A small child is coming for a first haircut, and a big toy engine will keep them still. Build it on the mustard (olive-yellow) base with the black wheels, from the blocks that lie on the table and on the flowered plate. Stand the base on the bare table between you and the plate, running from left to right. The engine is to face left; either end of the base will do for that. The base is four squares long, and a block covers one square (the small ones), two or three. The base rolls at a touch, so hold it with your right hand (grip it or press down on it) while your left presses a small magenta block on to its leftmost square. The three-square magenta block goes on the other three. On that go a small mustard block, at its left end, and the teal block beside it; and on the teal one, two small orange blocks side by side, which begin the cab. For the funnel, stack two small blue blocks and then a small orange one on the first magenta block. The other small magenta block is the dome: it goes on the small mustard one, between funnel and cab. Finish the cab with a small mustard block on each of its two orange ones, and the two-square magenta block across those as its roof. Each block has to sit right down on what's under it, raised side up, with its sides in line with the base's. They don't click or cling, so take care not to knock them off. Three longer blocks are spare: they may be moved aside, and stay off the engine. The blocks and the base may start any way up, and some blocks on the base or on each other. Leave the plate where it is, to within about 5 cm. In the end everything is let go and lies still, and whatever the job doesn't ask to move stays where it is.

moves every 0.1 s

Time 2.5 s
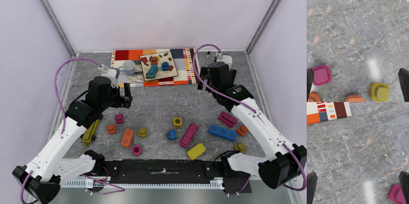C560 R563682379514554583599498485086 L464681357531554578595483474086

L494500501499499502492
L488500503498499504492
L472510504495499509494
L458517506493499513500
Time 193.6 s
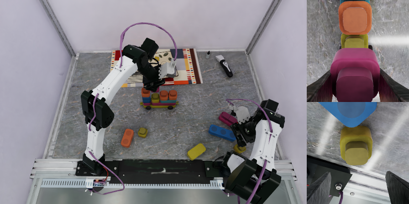C560 R598721319492598517591500542057 L496694377554584499497501400042

L500494504
L500496502
L500498501
hold
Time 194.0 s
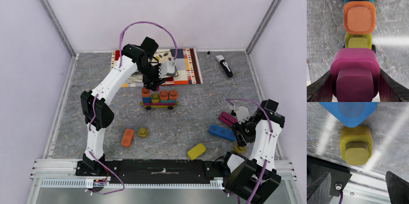C560 R598721319492598517591500542057 L496693378554584500497502400042

hold
R500506499 L501501500
R500511498 L502502499501499499490
R500525496 L501507501
R500539494 L499513502501498500490
R501543494 L499513501
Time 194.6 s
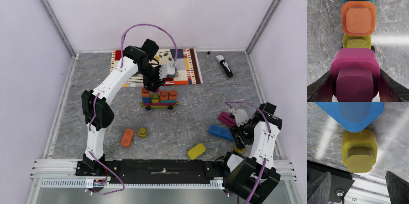C560 R598725318491598516591501542057 L496696378553585500498501400042

R503540497 L499509502502499498490
R504530501503499499500 L500504502504499497490
R504524502503499499500 L501500503504500497490
R502517502 L501500502505500497490
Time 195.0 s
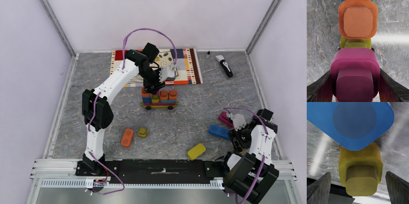C560 R599735317492598516591501541057 L496702378552585499499500400042

R500514502 L501501503504500497490
R498511500 L499505501504500497490
R497509499 L499505502503500497490
R496508498 L498504501503500497490
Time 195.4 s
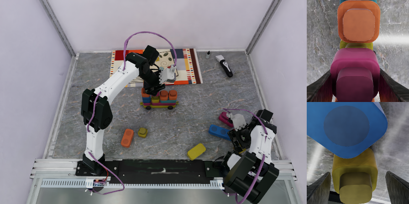C560 R600736318493598518591499542057 L496706378552585499499500400042

R496507497 L498501502504500497490
R495507496 L498500501504500497490
R495507496 L499499501503500497490
R496506497 L500498502504500497490
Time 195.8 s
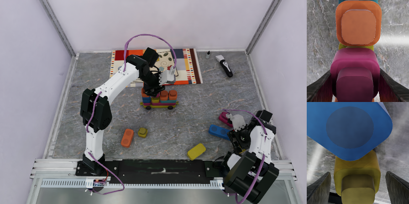C560 R599738317493598517591500542057 L496708378552585500499501400042

R497504499 L500498503504500497490
L498501500503500498490
L497501500503500498490
L497500499502500498490
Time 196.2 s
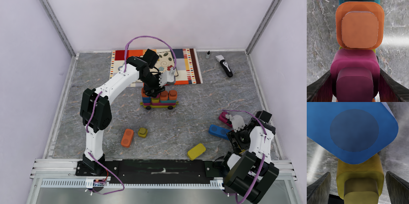C560 R599738317492598517591500542057 L496711378553585500499501400042

L497498500
L498496501503500498490
L498495500502500498490
L498495500
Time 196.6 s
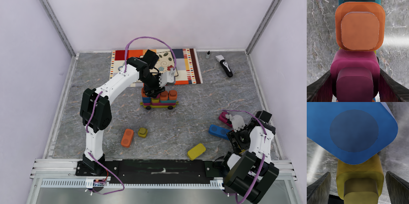C560 R599738317492598517591500542057 L496711378553585500499501400042

L497494500
L497494500
L498495499
L499496499
L500497500
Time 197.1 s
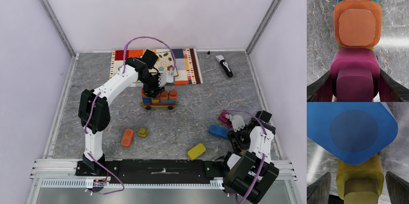C560 R599738317492598517591500542057 L496710378554584502499503400042

hold
hold
L500502500
L500502500
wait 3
L501502499
L501502499
L501503499
L501505499
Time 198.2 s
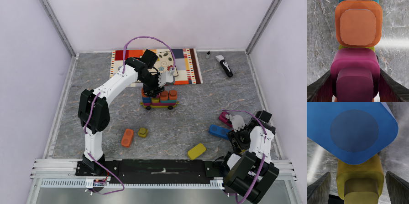C560 R599738317492598517591500542057 L496710378554584502499503400042

L501507500499500501490
L501508500
L502508501499500501490
L502511501498500502490
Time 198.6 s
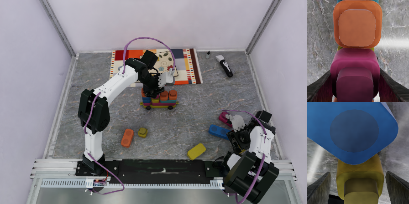C560 R599738317492598517591500542057 L496711378554584502499502400042

L501512501497500502490
L502514501497500502490
L502515501497500502490
L501514501497500502490
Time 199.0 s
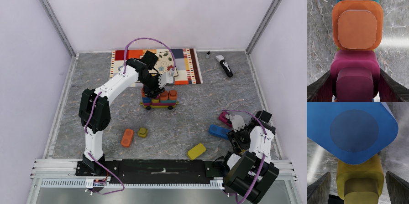C560 R599738317492598517591500542057 L496712378553585501499501400042

L501512501497500502490
L501511501498500502490
L501510501
L501509501
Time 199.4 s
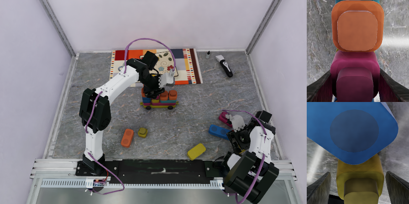C560 R599738317492598517591500542057 L496713378553585500499501400042

L501509501
L501508501
L501508500
L501505500
hold
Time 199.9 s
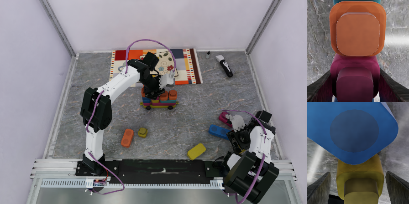C560 R599738317492598517591500542057 L496715378552585499499499400042

hold
hold
R500500500500500500466 L500499501500500500535
R500500500500500500466 L500499501500500500535
